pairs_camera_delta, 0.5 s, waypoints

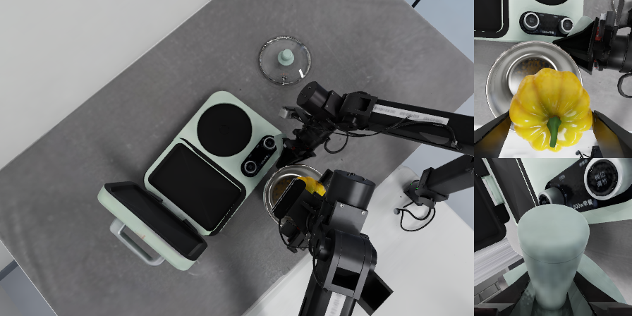R 116 16 788, -58 65 50, 62 -5 79, 26. L 150 86 641, 1 -18 98, 58 -80 -15, 76. Camera 909, 0 -17 -99

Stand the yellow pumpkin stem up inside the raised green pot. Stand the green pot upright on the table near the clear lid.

R: position x=+0 y=+7 z=-17 rotation rx=-3.4 ry=-2.4 rz=-1.4 grip=-26 | L: position x=-5 y=+0 z=+13 rotation rx=-2.3 ry=+0.0 rz=-0.1 grip=-41
